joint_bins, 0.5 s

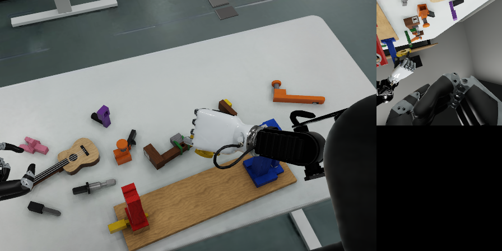R joints 83 -21 -14 94 -122 10 -26, 437 8 119, 20 12 -97, 44 88 20, 75, tips -47 107 182, -45 196 193, -52 124 145, -72 130 134, -91 136 124. L joints -12 70 -43 -96 42 27 -19, 432 363 214, 50 -85 -15, 85 45 28, 29, tips 51 111 185, 55 177 196, 55 125 144, 76 130 135, 96 133 126. Camera -14 172 858, 56 -15 -82, -26 -97 0

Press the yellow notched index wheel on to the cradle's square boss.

123 147 104 134 84 141 127 84 128 128 128 128 128 128 128 128 128 128 128 128 128 128 128 128 128 128 128 128 128 128 92 128 128 128 128 128 128 128 128 128 128 128 128 128 128 128
